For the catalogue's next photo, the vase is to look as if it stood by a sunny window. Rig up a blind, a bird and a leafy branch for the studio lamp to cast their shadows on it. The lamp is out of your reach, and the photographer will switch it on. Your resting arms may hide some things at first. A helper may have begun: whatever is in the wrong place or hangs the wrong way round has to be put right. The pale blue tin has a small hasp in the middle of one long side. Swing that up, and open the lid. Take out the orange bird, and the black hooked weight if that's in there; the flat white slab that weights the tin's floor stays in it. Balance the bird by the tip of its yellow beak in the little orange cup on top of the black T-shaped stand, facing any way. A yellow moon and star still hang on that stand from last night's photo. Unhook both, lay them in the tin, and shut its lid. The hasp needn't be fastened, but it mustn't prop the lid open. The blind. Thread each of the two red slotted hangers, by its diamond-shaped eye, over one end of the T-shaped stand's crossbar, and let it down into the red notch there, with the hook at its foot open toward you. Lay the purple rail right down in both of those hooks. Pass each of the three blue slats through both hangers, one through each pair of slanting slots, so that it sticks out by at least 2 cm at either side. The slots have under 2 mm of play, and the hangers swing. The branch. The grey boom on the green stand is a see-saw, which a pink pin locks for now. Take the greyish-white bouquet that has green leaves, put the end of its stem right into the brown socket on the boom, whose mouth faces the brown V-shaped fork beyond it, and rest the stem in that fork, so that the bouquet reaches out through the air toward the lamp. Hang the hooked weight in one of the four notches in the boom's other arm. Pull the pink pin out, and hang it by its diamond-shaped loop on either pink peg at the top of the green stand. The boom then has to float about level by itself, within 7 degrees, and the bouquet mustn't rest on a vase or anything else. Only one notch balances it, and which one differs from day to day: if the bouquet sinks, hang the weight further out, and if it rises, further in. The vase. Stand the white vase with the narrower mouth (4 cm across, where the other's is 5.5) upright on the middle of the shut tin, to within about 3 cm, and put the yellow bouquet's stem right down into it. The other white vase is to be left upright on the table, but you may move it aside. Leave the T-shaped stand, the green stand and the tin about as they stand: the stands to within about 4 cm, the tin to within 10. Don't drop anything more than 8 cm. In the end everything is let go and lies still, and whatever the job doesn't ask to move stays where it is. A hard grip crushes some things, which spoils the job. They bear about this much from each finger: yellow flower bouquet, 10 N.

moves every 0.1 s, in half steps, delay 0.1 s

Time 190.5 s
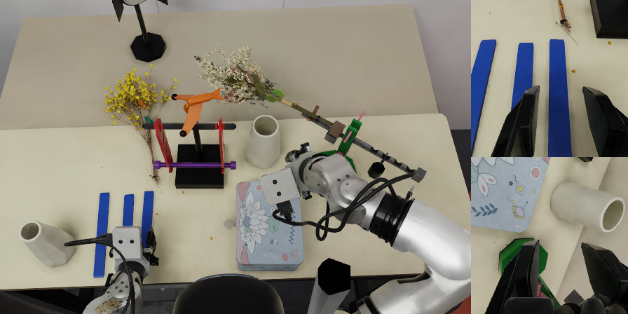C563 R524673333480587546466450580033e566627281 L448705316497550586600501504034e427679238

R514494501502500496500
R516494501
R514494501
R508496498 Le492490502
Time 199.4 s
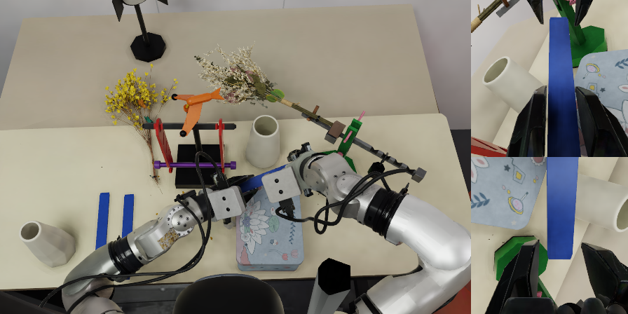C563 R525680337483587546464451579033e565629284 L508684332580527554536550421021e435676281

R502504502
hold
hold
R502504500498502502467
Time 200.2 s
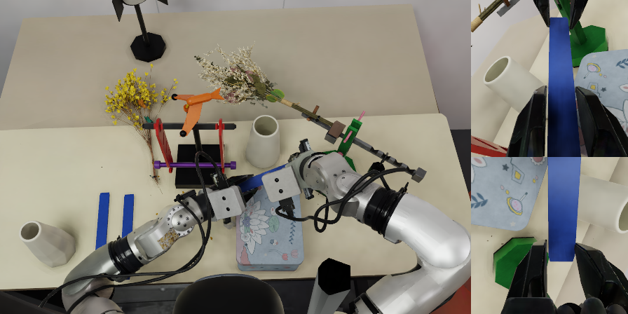C563 R525680338482587546464451580021e564630284 L508684332580527554537550422021e435676281

R500500498
hold
hold
hold
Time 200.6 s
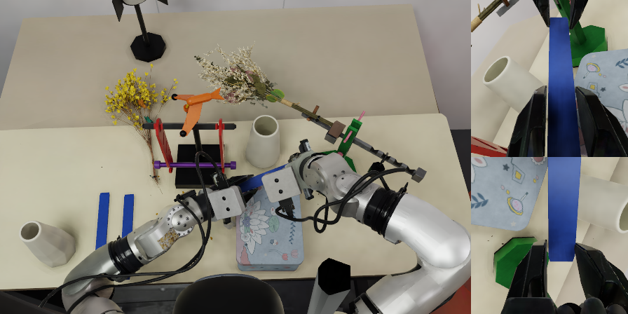C563 R526681338483587546465451580021e564630284 L508684332580527554536550421021e435676281

L500500500500500498514
L500500500500500498514
L500500500500500500511
L498504502
L498506502
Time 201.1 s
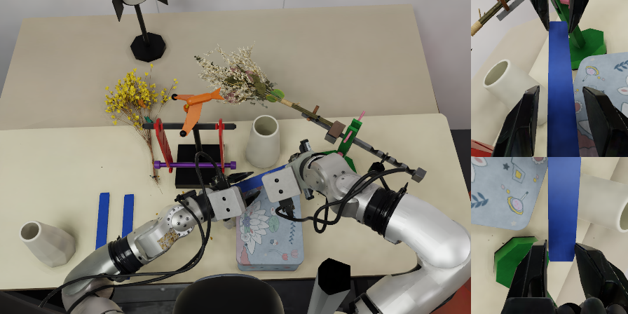C563 R526681338483587546465451580021e564630284 L508683332580526554536550421034e435676281

hold
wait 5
R516490501502510492490 L475492485
R534478502505520484490 L451484470
R530482502503518486490 L461478470
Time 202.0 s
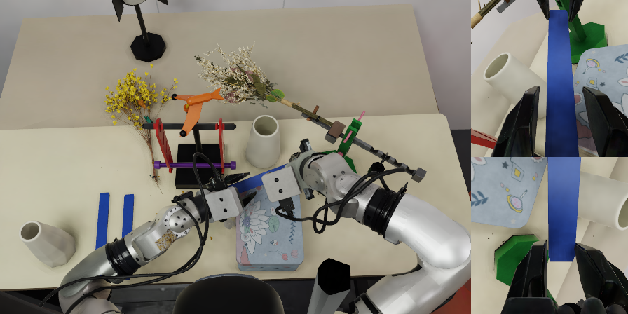C563 R527679338486587547466451580021e564629284 L504684331579528555536550422034e434676279

R538486500503520482490 L471468487501494482466
R546484500505524480490 L462468502500484470466
R544478506511528487490 L453470518496476464481
R540478510512530495490 L459468526498476462500
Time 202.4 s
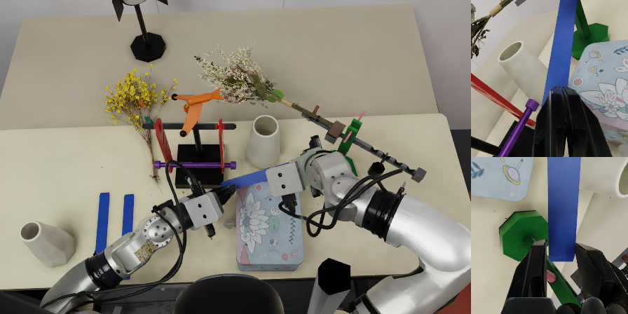C563 R532675338500586551472451583021e564627283 L497682329577522559546544423000e428675272

R523488515511528511490 L460478532494474462500
R507496518511524525490 L458490532492472462500
R499528522506518532490 L460498532488472463500
R501552524504516534490 L460506532486474463500
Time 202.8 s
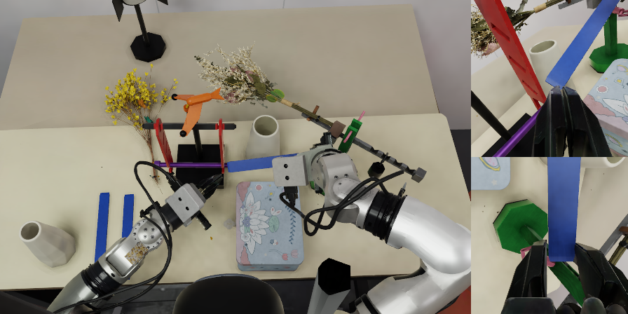C563 R536674340502583556489444582021e564627283 L490680334570508571567528431000e429679268

R499538518505510524490 L467512528484476463500
R497510512505504512490 L469518524482478463500
R498496508 L475520517482480463500
L479524513480482463500
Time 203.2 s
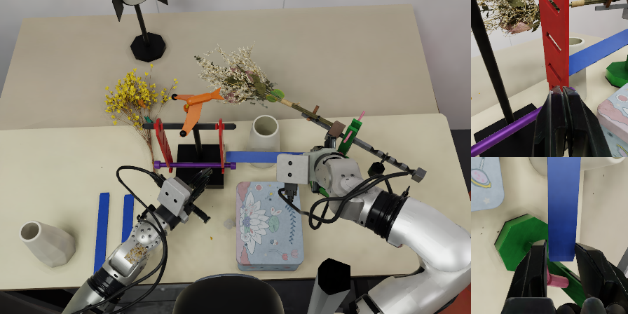C563 R536679343495582557501442582021e566631284 L484683339560502580580505440000e432684265

L486526507478484461500
L490528505478486461500
L494528500478488461500
L498528498478488461500
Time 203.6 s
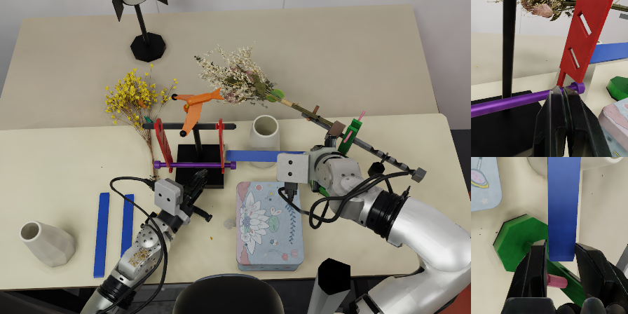C563 R536679343495581558501442582021e566631284 L482688341551501586584478450000e436689262

L500518496485492473500
L502514496487494477500
L502514494489496477500
L504516492487496475500
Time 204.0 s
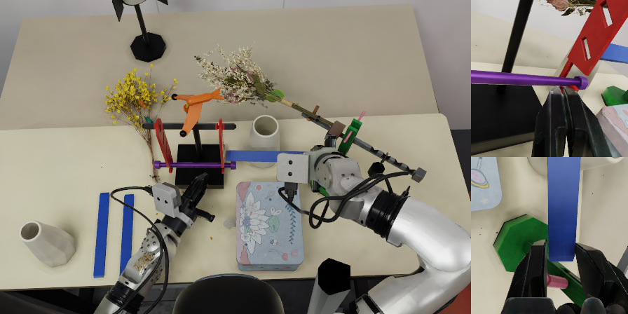C563 R536680343495581558501442582021e566631284 L482692340547501588581459458000e439691260

L504510494491498484500
L504510494491498484500
L504512494489496479500
L506516492487494475500
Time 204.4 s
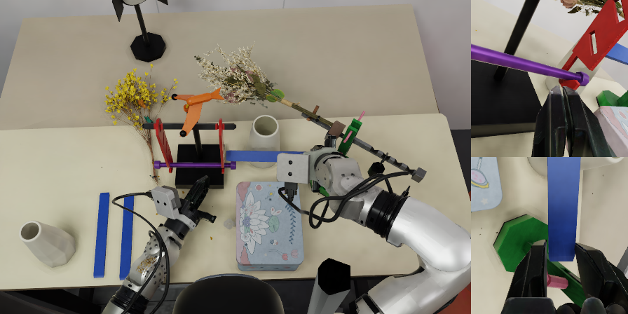C563 R536680343495581558501442582021e566631284 L482695340544502590577448463000e442693258

L506512494491496480500
L504506496495498488500
L504502496
L504500494
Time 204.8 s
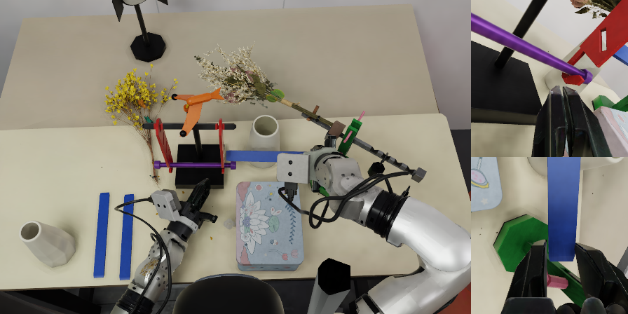C563 R536680343495581558501442582021e566631284 L482697340542502591573439468000e444694257

L504500494
L506500494
L506498496
L506498496
L506498496
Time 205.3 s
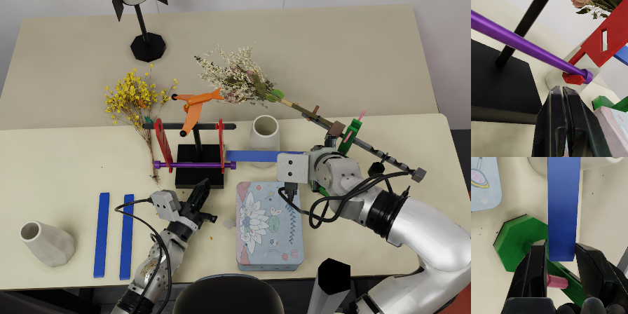C563 R536680343495581558501442582021e566631284 L482697340541502591572438469000e444694257

L504500496
hold
hold
hold
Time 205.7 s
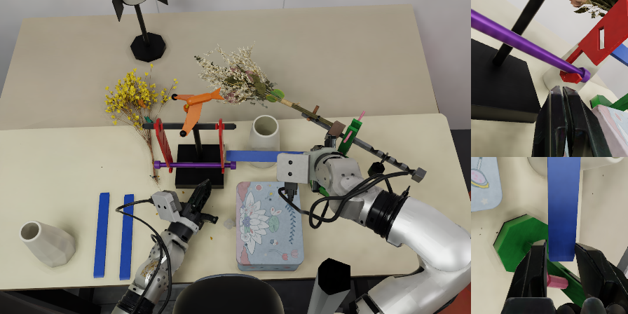C563 R536680343495581558501442582021e566631284 L483697339542502591572438468000e443694257

hold
L496494504497502516500
L492490506495502530500
L492488508494502540500
L490488507494500540500
L488488507494500540500
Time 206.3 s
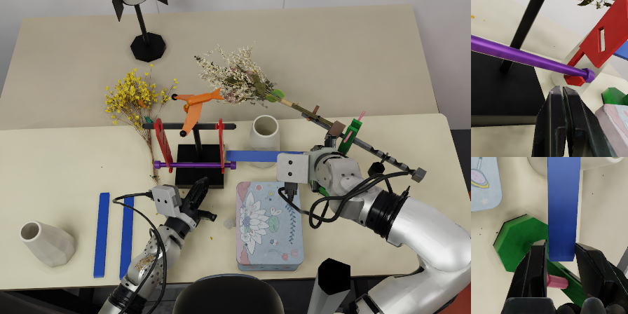C563 R536680343495581558501442582021e566631284 L481695340542512590581451469000e440691260

L486488507494500542500
L486486507496498542500
L484484507498496542500
L482484505498496542500
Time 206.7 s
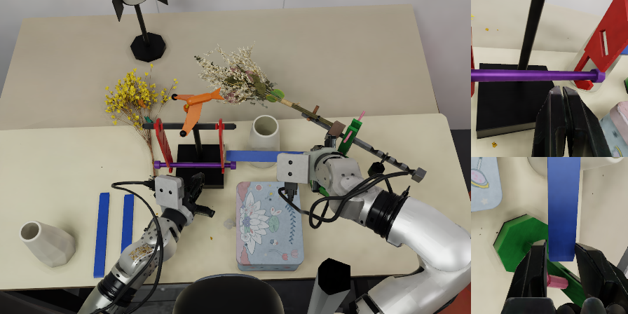C563 R536680343495581558501442582021e566631284 L479692341537524590591472470000e435687265

L480484507498496542500
L483492517500496536500
L489500529500496532500
L494512542499494520500
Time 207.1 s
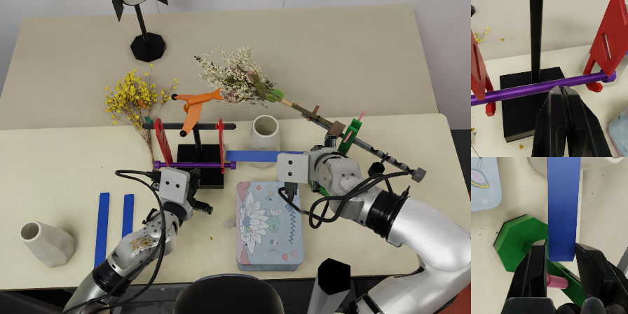C563 R536680343495581558501442582021e566631284 L478690343531532590595493470000e434683270

L494518544499494512500
L492516534500494504500
L489504521
L489494513
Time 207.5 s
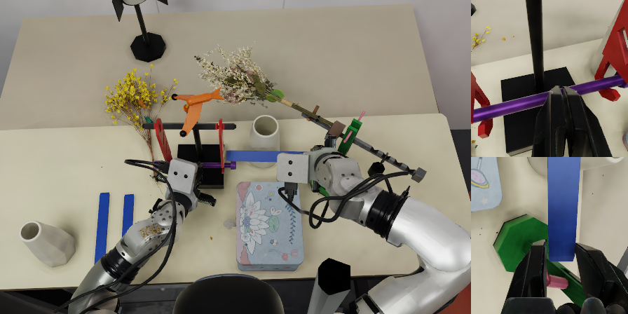C563 R536680343495581558501442582022e566631284 L479693347528535589596498471000e436683275

L490500507
L490510503
L490508505
R494500500 L490508505
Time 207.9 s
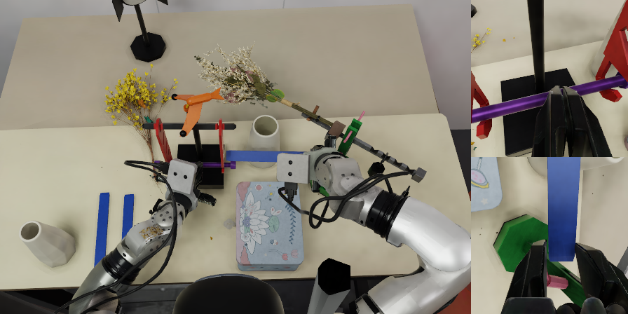C563 R536680343495581558501442582021e566631284 L479693348528533590596498471000e436683274

R488502499 L488508503
R490500499 L488508503
R490500499 L488508503
R488502499 L488508503
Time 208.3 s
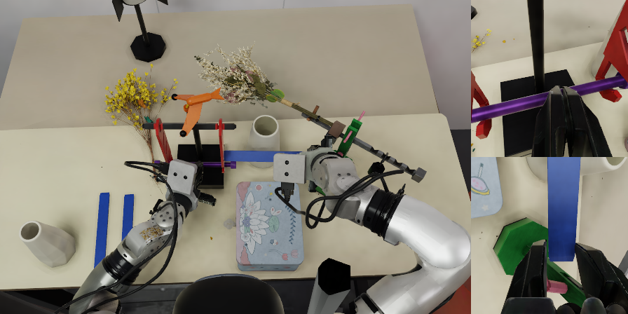C563 R534680343495581558501442582021e565631285 L479693348528533590596498471000e436683274

R490500501 L490508503
R490500501 L492506502
R486500499 L494506502
R490500499 L496506500
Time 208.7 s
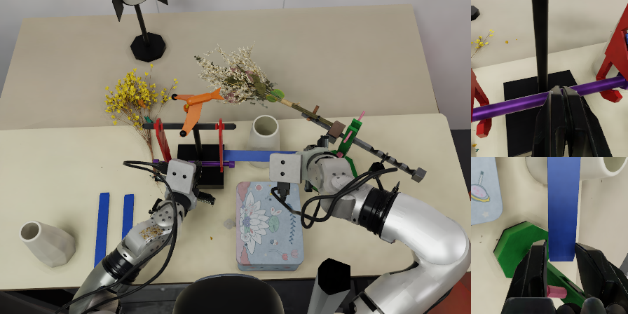C563 R532680343495581558501442581021e564631286 L478693348527532591596498472000e436683274

R494500500 L498504500
R498500500 L498504498
L500504498
L500504498
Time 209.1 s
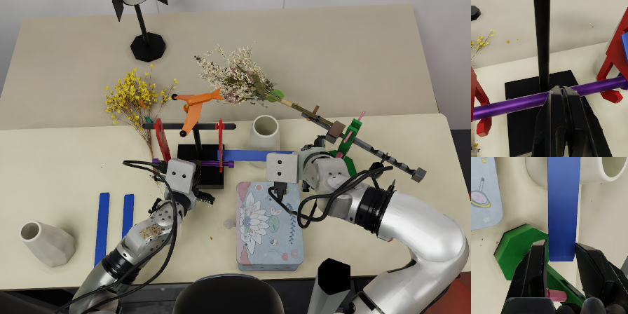C563 R531680344495581558501442581021e563631287 L478693349527533591596499472000e436683274

L500504498
L500504498
L500504498
L500504498
L500504498
L500504498
L500504498
L500504498
L500504498
R484504501498500502490 L500504498
R466508504498498504490
R454510508500496506490 L500504498
R454512508500496508490 L500504498
R452512508500496508490 L500504498
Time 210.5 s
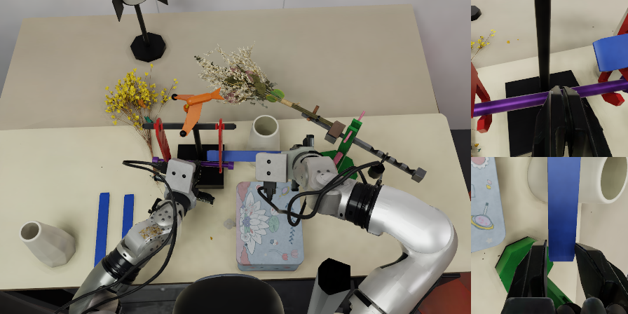C563 R525681344492582557501443582021e560632290 L478693349527533591596499472000e436683274

R452510508500496508490 L500504498
R452510508500496508490 L500504498
R454508508499496510490 L500504498
R460506506500500506490 L500504498
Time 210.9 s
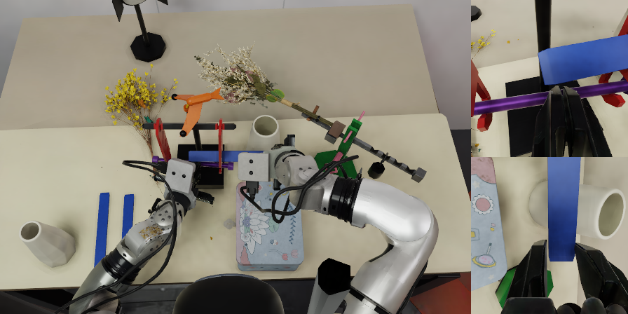C563 R516683346486581557500443582021e555634294 L477693349527533591596499472000e436683274

R464502502 L500504498
R470500500 L500504498
R476498501 L502504498
R484498501 L502504498
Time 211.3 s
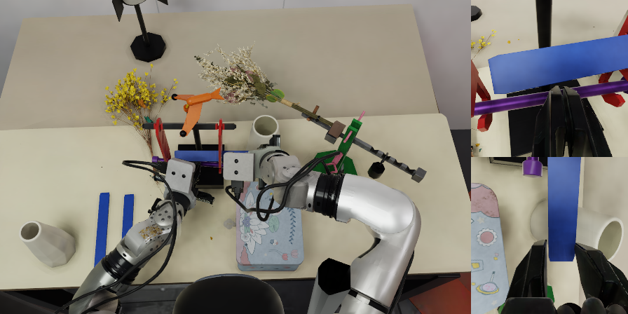C563 R509684346485581557501443582021e551635297 L477693349526533591596499472000e436683274

R486498501 L502504498
R486496501 L502504498
R486496499 L502504498
R486498499 L502504498
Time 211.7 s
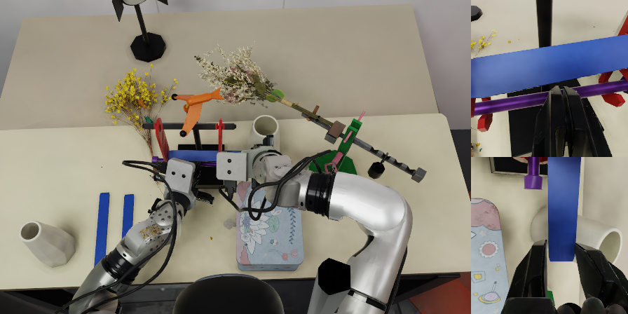C563 R507684346485581556501443582021e548635299 L477693349526533591596499473000e436683274

R484498501 L502504498
R484496501 L502504498
R488496499 L504504496
R490498498 L508504496
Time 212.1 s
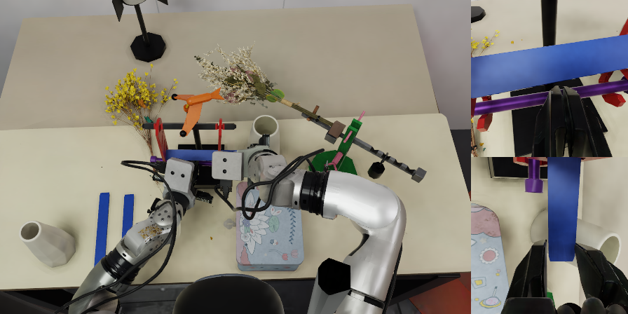C563 R505684346486581557502443582021e546635299 L476693349525533591597500474000e436683274

R490498498 L508504496
R490498499 L508504496
R490498499 L508504496
R490498499 L508504496
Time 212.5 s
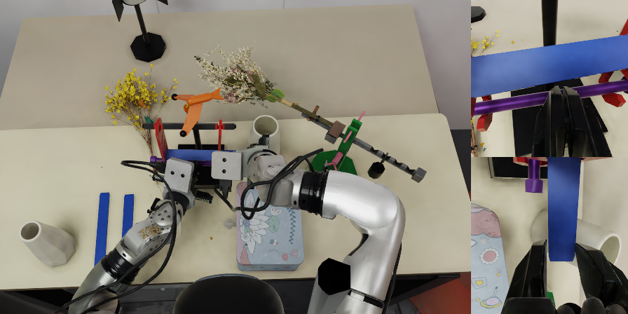C563 R505684346486581557502443582022e546635299 L476693349525533591597500474000e436683274

R492496500 L508504496
R492496500 L508504496
R492498498 L508504496
R494498498 L508504496
R494496500 L508504496
R496498500 L508504496
R496498500 L508504496
R496498500 L508504496
L508506496
L508506496
L508504496
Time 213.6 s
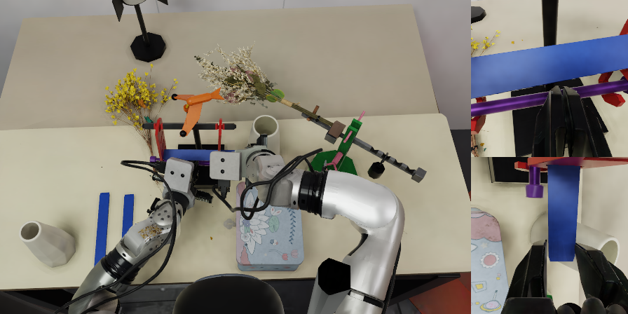C563 R504684346485581557502443582021e546636300 L476693349525532591597500474000e436683274

R496500500 L508504496
R490500499 L508504496
R492500500 L508504496
L508506494
L508506494
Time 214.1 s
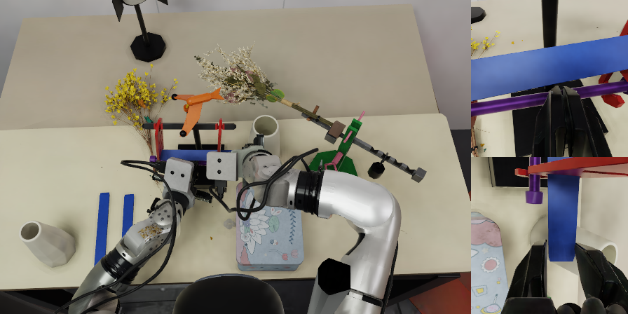C563 R503683346485581557501443582021e545636300 L476693349525532591597500474000e436683274

L508506496
L508506494
L508506494
L508506494
L508506494
L508506494
L508506496
L508506496
L508506494
L508506494
L508506494
R514500501 L508506494
R528500499 L508506494
R540500502 L503492486
R548502502 L495478478
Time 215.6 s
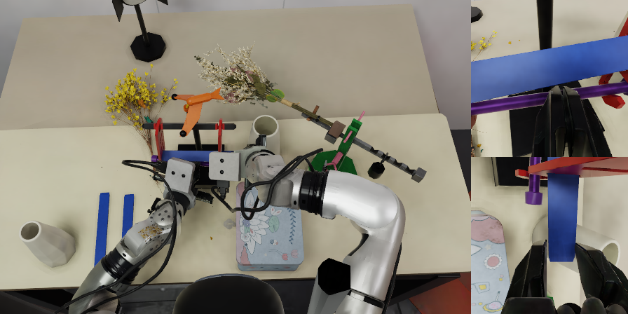C563 R504683345483581555502444583022e546635299 L477693349526533591596500472000e436683273

R538502506504504496490 L486476463500502492500
R526504507502504496490 L484472453503502482500
R518504509502504494490 L482480465510504468500
R520504509502506494490 L485488483514506459500
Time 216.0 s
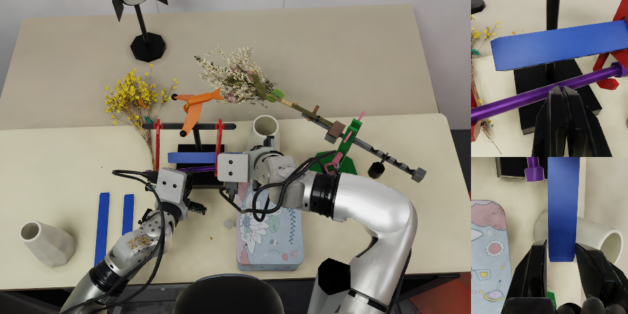C563 R507683345482582555501444583022e550635298 L473694341527537589596496472000e432683268

R520502509504506496490 L482468505527504449500
R520502507502506496490 L473468511530502451500
R516502507 L472468507532500456500
R508502504 L472466507534500464500
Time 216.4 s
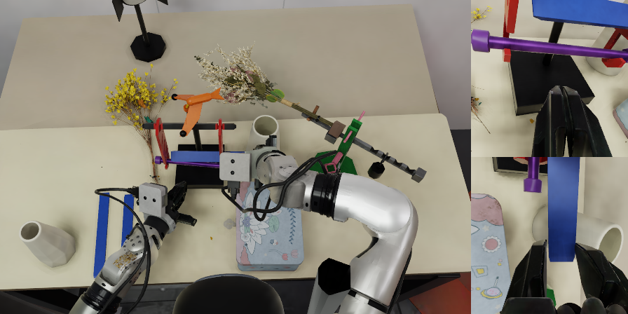C563 R508683345483581556501444583022e550635298 L470698338538525589591472469000e431686258

R506502502 L476464507531500472500
R506502500 L478466505527498477500
R504502500 L482468503525498481500
L482470501525498485500
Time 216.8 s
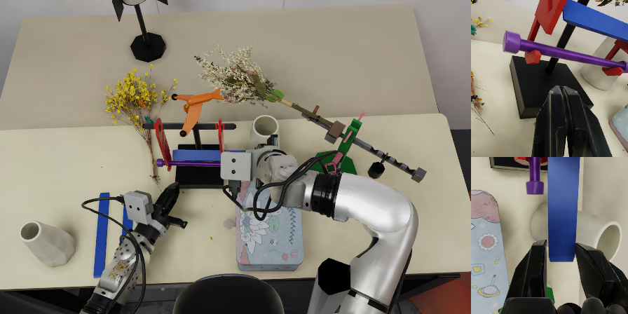C563 R509683346484581556502443582022e550635298 L466698338540509591586461466000e433688253

L482470501525498485500
L480472501525498485500
L484470501521498489500
L490472503516498493500
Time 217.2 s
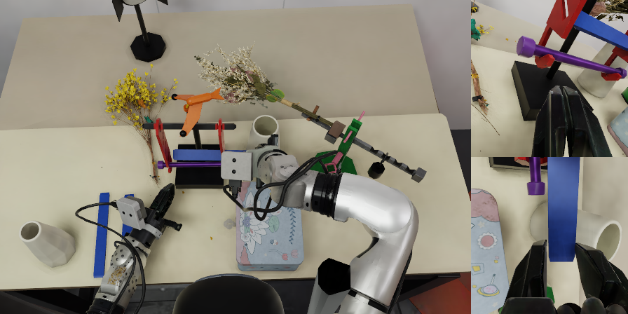C563 R509683346484581557502443582022e550635298 L463698337540500592583457464000e435690252

L496470504514498497500
L498472504512498497500
L498470504512498497500
L498470504512498497500
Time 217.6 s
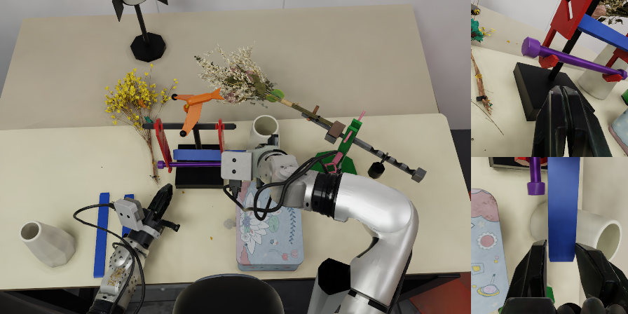C563 R509683346485581557502443582022e550635298 L462698337540498592582457463000e436690252

L500474504510500499500
L502482502506500498500
L502490500
L500494500
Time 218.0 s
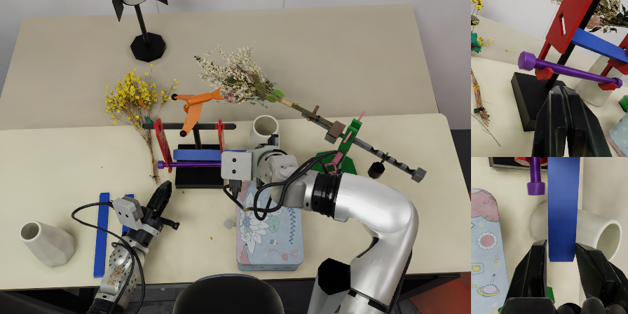C563 R509683346485581557502443582022e550635298 L462695338539494592582458462000e436690252

hold
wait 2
R500500500500498502490
R498500500502494504490
R500500502502496504490
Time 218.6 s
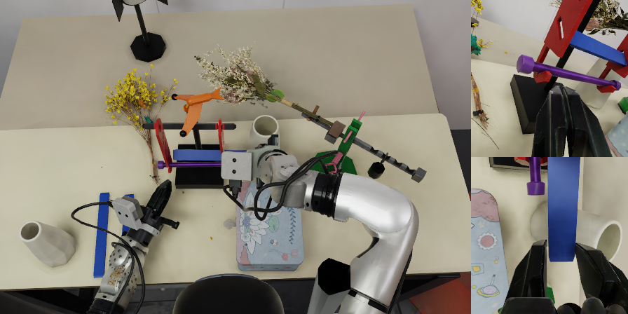C563 R509684346484581556502443582021e550635297 L462694338539493592582458462000e436690252

hold
hold
hold
hold
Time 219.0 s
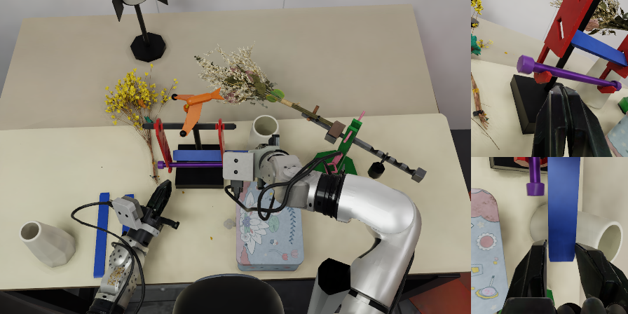C563 R509684346482581556501443582021e551635297 L462694338539493592582458462000e435689252

L514498507491500512500
L529496511481500523500
L543492512476502533500
L546496510476502535500
L540496508478500537500
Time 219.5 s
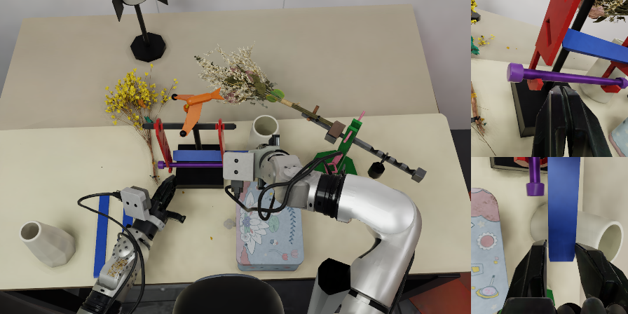C563 R509684346482581556501443582021e551635297 L466692340538507592588466466000e433687256

L538496506480498539500
L534494504484496541500
L532494504486496541500
L527502513488496537500
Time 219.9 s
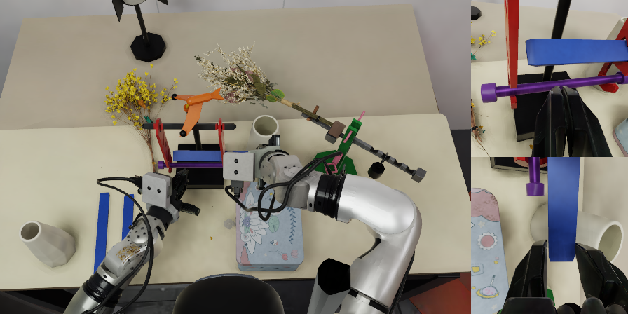C563 R509684346482581556501443582021e551635297 L472689342533525591594485470000e432684264

L525508523490496532500
L518522535493498520500
L510530539494498510500
L500524530498498506500
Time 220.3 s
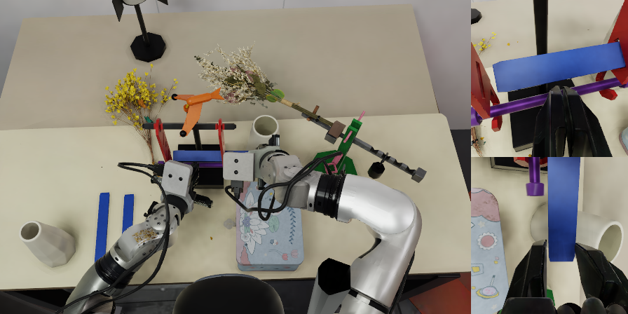C563 R509684346482581556501443582022e551635297 L477690346528534590596498471000e435682273

L499508518
L500498508
L500502504
L500512500
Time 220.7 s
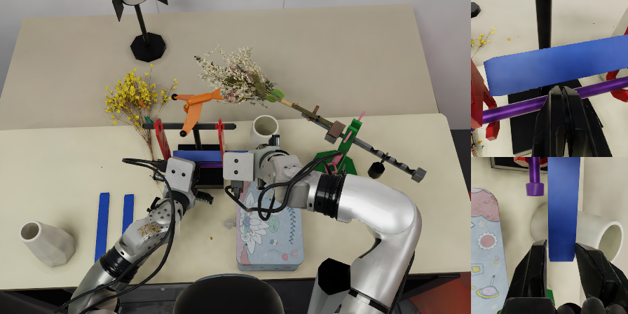C563 R509684346482581556501443582022e551635297 L477693348527535590596499472000e436683275

R492498500 L500510500
R484498499 L500508502
R480498499 L500508500
R480498499 L500508500
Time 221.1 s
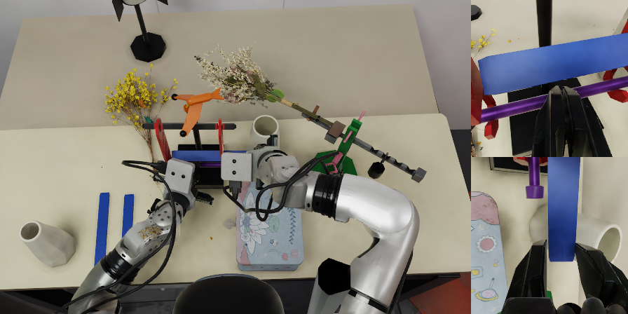C563 R508684346482580557501442582021e550635298 L477693348526533591596499472000e436683274

R484498499 L500508500
R482498499 L500508500
R482498497 L500508500
R484496497 L500508500
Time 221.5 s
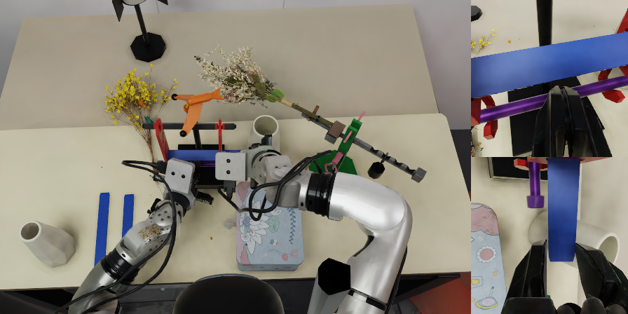C563 R505684347482580557501442581021e548636299 L477693348526533591596500472000e436683274

R490496498 L500508500
R490496498 L500508498
R492498498 L498508498
R492496498 L498506498
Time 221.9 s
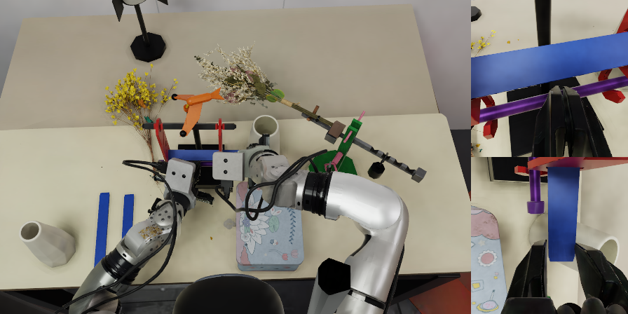C563 R505684347483580557501442582021e547636299 L477693349527533591596500472000e436683274

R494496498 L498506498
R494496498 L498506498
R494498498 L498504498
R496498498 L498504498
R496498498 L500504498
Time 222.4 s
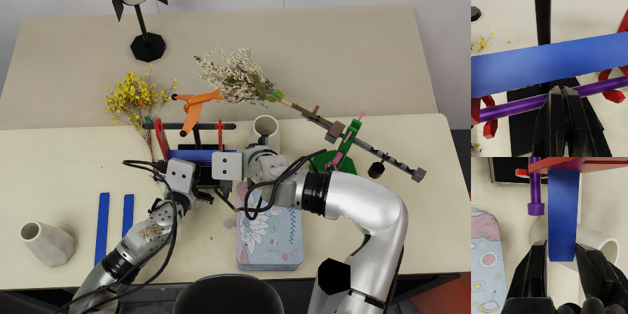C563 R504684346483581557501443582021e547636299 L477693349527533591596500472000e436683274

L500504500
L498504500
L498504500
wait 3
R488500501
R478500501
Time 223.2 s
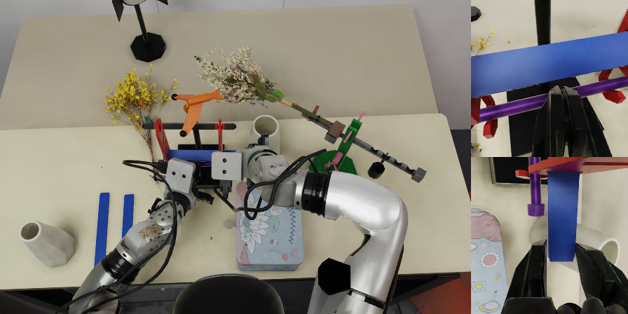C563 R504684346483580557501443582021e547636299 L477693349527533591596500472000e436683274

R476500501
R488500499
R490500499
R488502499
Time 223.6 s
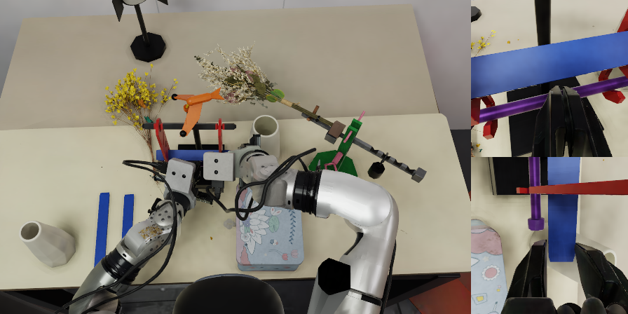C563 R500683346482580557501442582021e544636300 L477693349527533591596500472000e436683274

R484502499
R484502499
R486502499
R492500500
